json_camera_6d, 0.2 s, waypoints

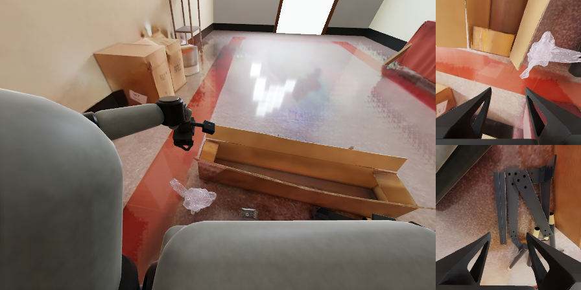R 482 295 411, 1 69 73, 56 -61 56, 66. L -121 -11 615, -1 57 82, 1 82 -57, 63. Base. Camera 732, 0 -70 -71
{"right": {"position": [0.482, 0.295, 0.411], "rotation": [-0.827, -0.403, 0.392, 0.562, -0.605, 0.564], "gripper": 0.066}, "left": {"position": [-0.121, -0.011, 0.615], "rotation": [1.000, 0.002, 0.014, 0.006, 0.824, -0.567], "gripper": 0.063}, "base": [0.000, 0.000, 0.000]}

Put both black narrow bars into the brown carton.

{"right": {"position": [0.499, 0.324, 0.417], "rotation": [-0.819, -0.405, 0.407, 0.574, -0.601, 0.556], "gripper": 0.067}, "left": {"position": [-0.121, -0.011, 0.615], "rotation": [1.000, 0.004, 0.014, 0.005, 0.823, -0.568], "gripper": 0.063}, "base": [0.000, 0.000, 0.000]}
